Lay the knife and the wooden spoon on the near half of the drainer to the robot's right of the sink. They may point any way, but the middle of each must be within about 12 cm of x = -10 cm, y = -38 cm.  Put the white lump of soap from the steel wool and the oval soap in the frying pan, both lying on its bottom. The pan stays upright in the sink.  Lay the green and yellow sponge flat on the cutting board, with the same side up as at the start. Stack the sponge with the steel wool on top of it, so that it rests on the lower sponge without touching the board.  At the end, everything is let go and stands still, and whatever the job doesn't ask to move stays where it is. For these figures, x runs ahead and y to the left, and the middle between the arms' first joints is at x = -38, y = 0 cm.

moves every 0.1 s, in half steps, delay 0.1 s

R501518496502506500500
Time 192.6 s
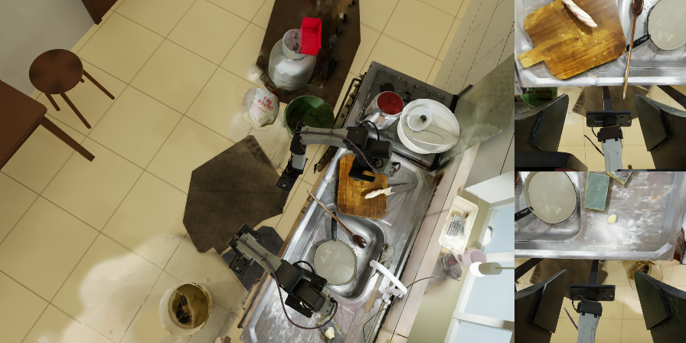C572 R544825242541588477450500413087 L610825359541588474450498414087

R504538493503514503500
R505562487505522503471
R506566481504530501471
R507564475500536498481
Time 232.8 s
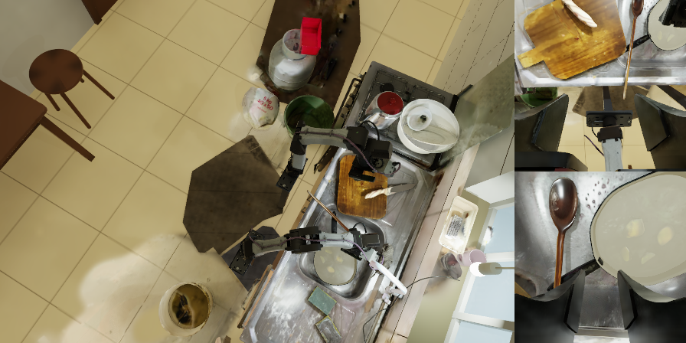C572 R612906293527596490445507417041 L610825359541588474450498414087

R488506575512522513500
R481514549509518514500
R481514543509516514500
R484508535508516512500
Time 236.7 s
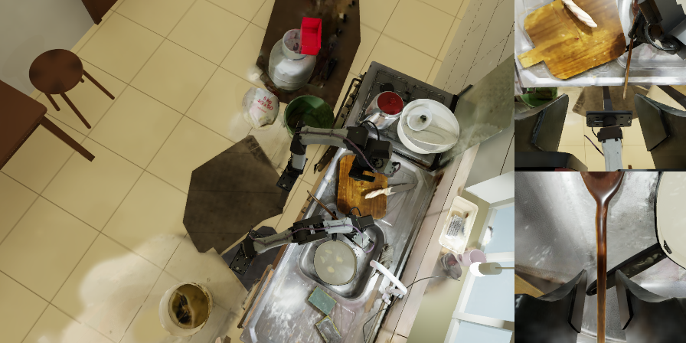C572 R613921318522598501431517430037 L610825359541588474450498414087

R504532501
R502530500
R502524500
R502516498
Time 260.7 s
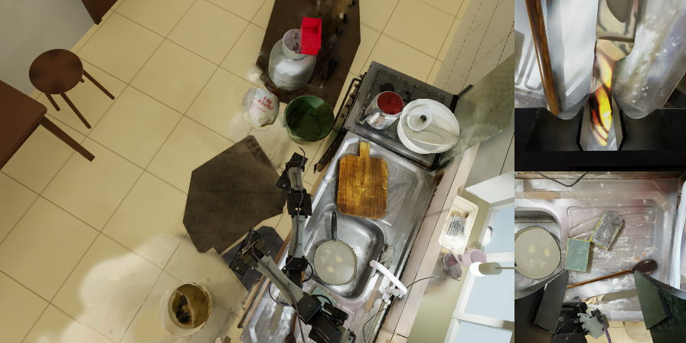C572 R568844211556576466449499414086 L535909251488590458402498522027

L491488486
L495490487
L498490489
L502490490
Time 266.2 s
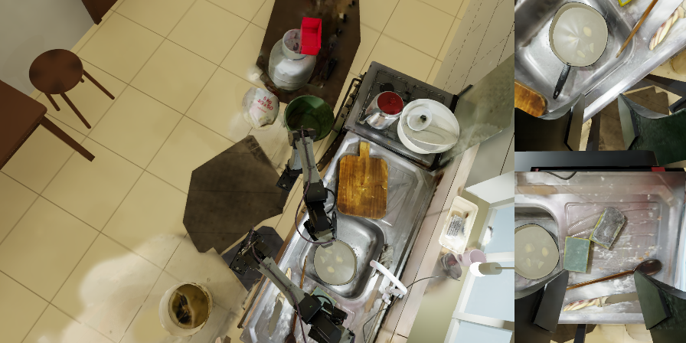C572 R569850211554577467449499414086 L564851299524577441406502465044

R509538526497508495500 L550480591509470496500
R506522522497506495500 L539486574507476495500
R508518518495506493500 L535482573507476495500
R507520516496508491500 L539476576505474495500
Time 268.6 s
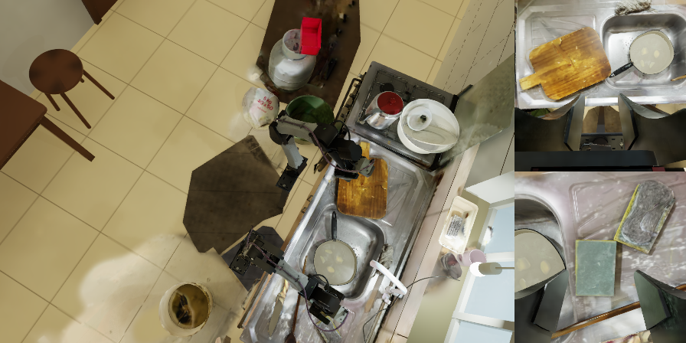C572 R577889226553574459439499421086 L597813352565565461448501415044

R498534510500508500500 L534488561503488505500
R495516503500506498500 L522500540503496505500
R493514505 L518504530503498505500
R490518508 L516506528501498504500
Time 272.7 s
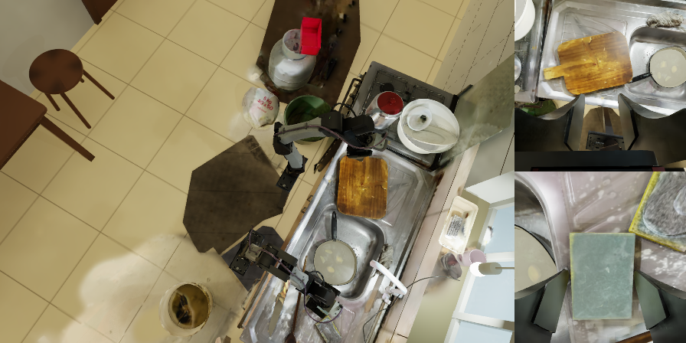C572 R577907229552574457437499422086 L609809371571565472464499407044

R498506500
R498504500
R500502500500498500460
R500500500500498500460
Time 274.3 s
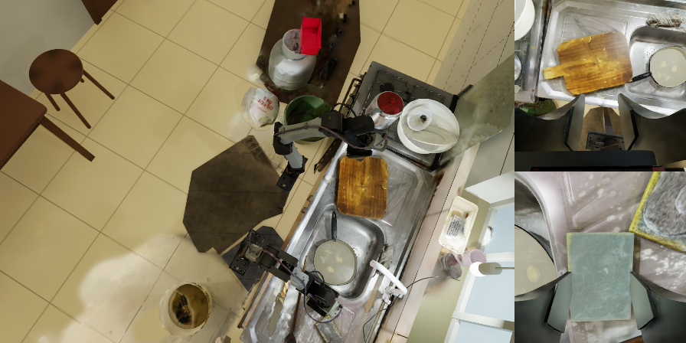C572 R577908229552574457437499422069 L609809371571565472464499407044

R509418524500494498490
R523408544497488495490
R533424564497482493490
R535444575499482496490
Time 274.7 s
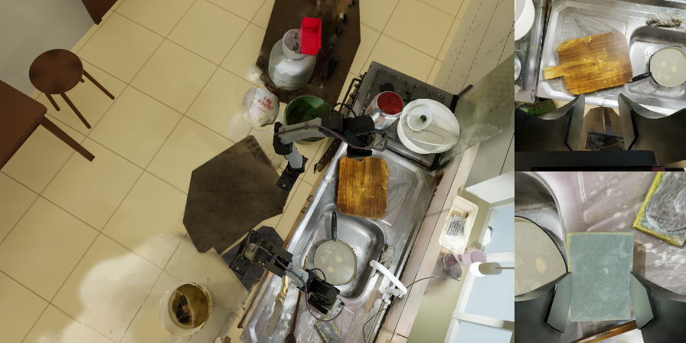C572 R578902234552575460441499420069 L609809371571565472464499407044

R531458574499482496490
R531460574499484496490
R532458572499486494490
R530458572500486492490
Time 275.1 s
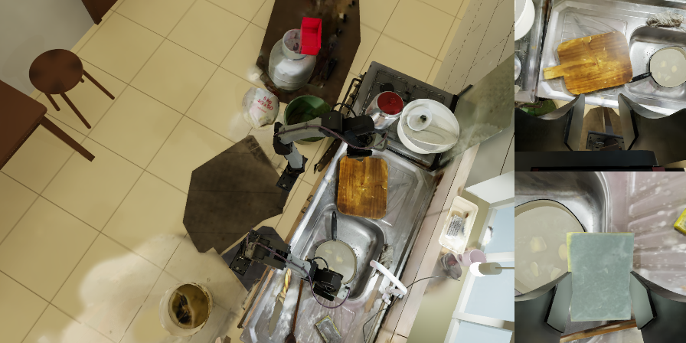C572 R582900248556576468452498412069 L609809371571565472464499407044

R532458572500488492490
R532456572500488490490
R533456573500488490490
R538454572500488490490
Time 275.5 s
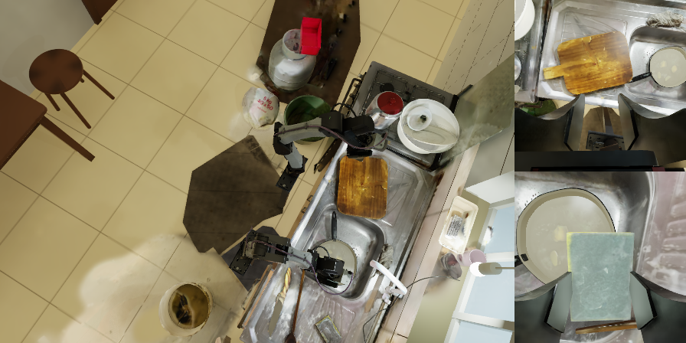C572 R586900261559577475463498407069 L609809371571565472464499407044

R542452570500488490490
R546452569501488488490
R546456571500488490490
R542466570501488494490
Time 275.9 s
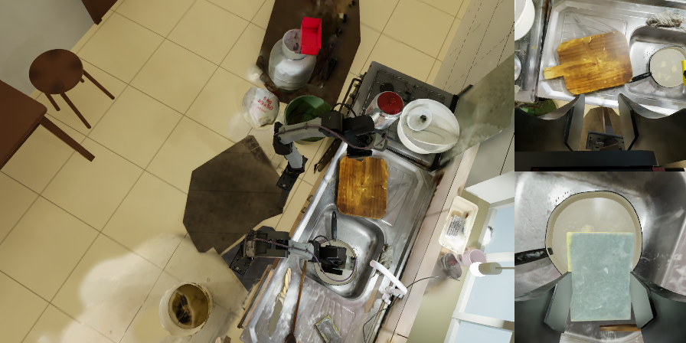C572 R591897275563575482474499403069 L609809371571565472464499407044

R542472572503486497490
R542482572502486498490
R537486574502486498490
R539484576502486498490
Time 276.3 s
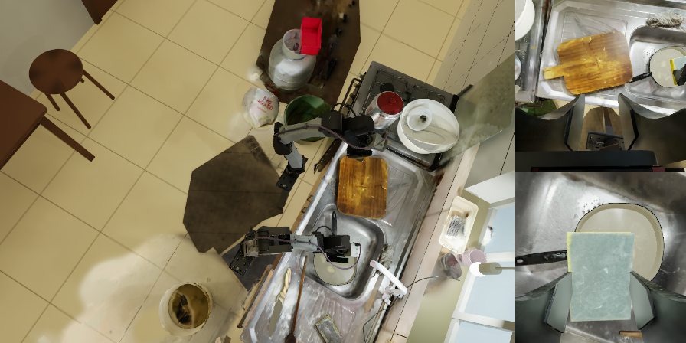C572 R598895287566574490485499401069 L609809371571565472464499407044

R539482574502486498490
R543480575502486498490
R541482574502486498490
R541484576504484501490
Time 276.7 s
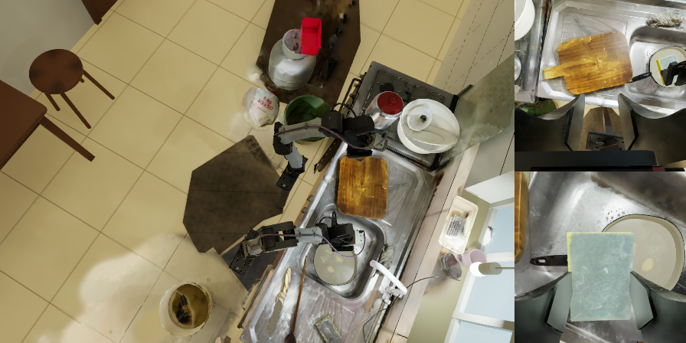C572 R604894300567574497496500400069 L609809371571565472464499407044

R538484578504482501490
R540484578504482501490
R538484580504480501490
R538486582504478501490
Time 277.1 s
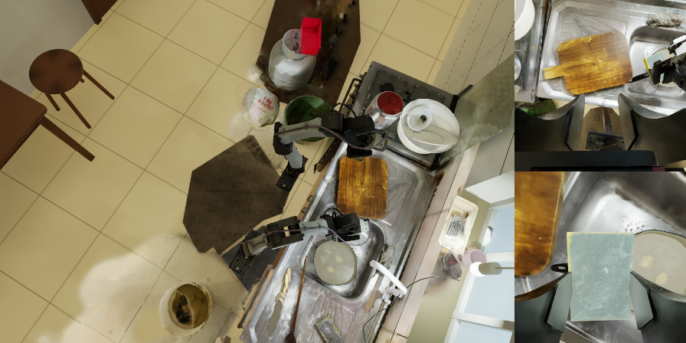C572 R610893312568574503504500400069 L609809371571565472464499407044

R537486584504476501490
R537486584502476500490
R537486586502476502490
R535486585502476502490
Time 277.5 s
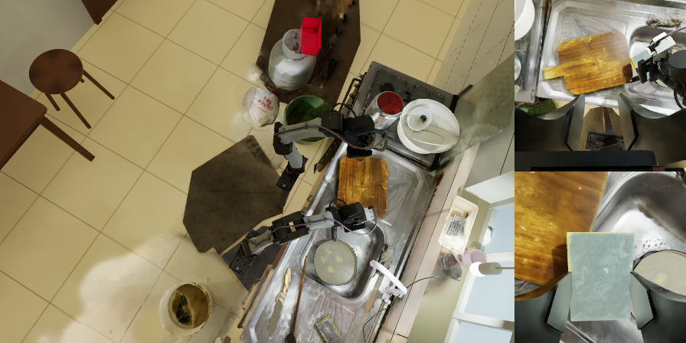C572 R617893324567573510515500401069 L609809371571565472464499407044

R533488583503476503490
R531488582503476503490
R531490582503474505490
R531490584501474504490
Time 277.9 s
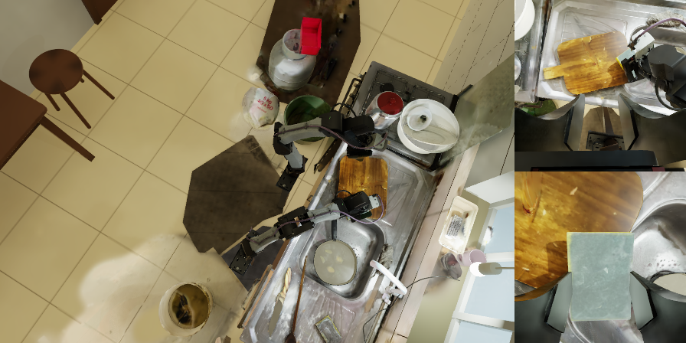C572 R624892337566573518526500403069 L609809371571565472464499407044

R525496581501474504490
R517504571501478506490
R511508555501482506490
R503518535501486506490
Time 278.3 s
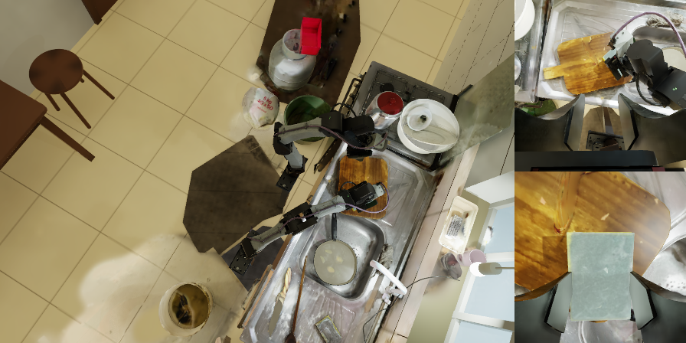C572 R630892349564572525536501407069 L609809371571565472464499407044

R498524520501490504490
R497524514501494504490
R499520512503494503490
R501518515504496501490
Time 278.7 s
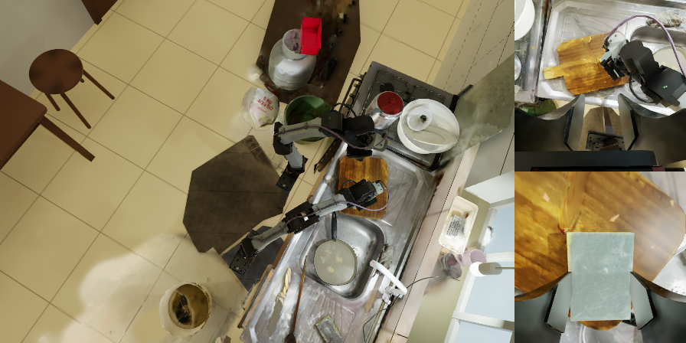C572 R630896351561574527539500408069 L609809371571565472464499407044

R501514515504496499490
R503512513504496499490
R503516513505496497490
R501520513504496499490
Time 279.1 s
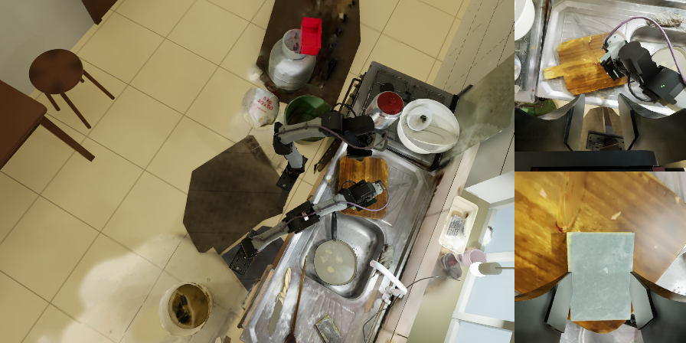C572 R630898351561575527540501408069 L609809371571565472464499407044

R501518513504496499490
R501514513504496499490
R501510513504496499490
R499506512504496499490
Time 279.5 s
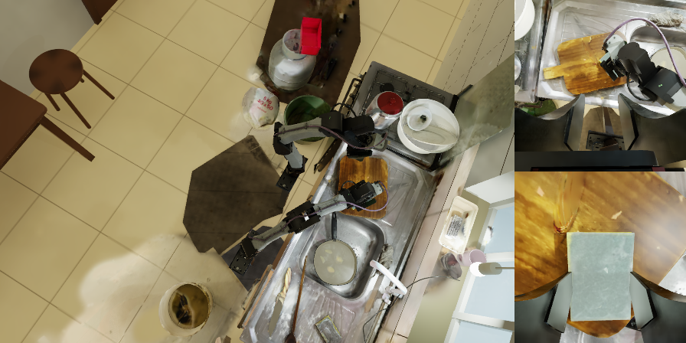C572 R630900351561575527540500408069 L609809371571565472464499407044

R499506512504496499490
R499508512
R500506510
R498506508
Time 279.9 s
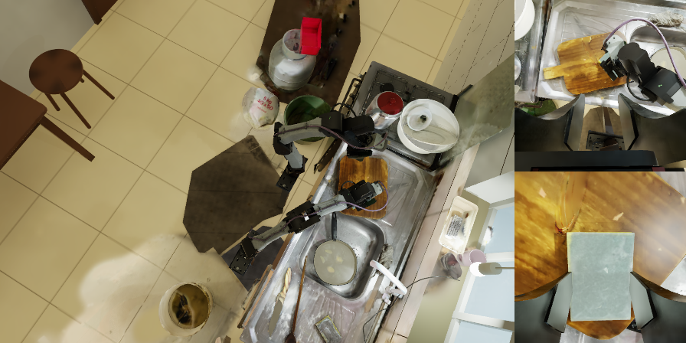C572 R630900352561574528540501409069 L609809371571565472464499407044

R499502506
hold
hold
hold
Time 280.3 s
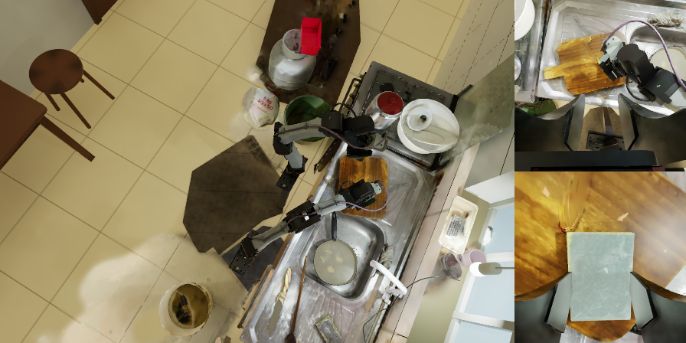C572 R630901353561574529541502409069 L609809371571565472464499407044

hold
R500498498500500500519
R500500498500500500519
R500500498500500500517
hold
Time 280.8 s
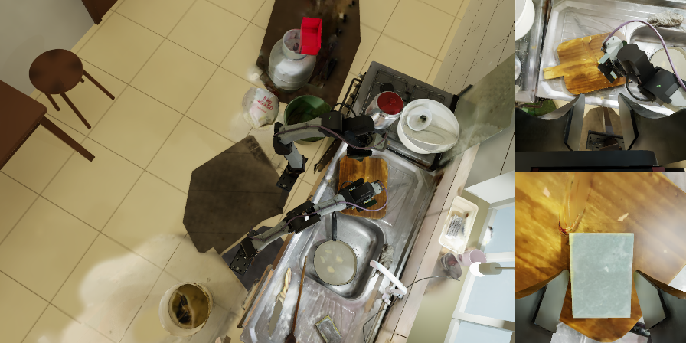C572 R630900353561574529541502409086 L609809371571565472464499407044

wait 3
R500478498
R500454498
R494428480500508500500
R487400465500516500500
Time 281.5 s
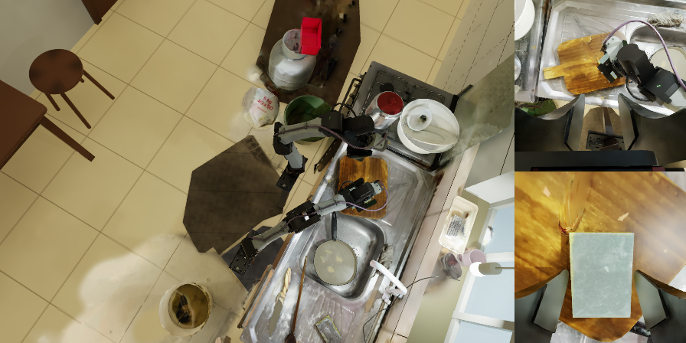C572 R630900353560574529542502409086 L609809371571565472464499407044

R476400442500522498500
R465398425501528494500
R459414407501534494500
R469432399500538490500
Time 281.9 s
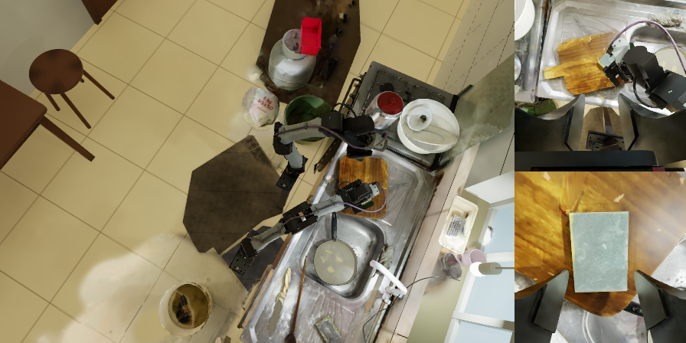C572 R623895348558577526538503408086 L609809371571565472464499407044

R477442399501538488500
R478446403501538486500
R479440408503538484500
R479436408504538482500
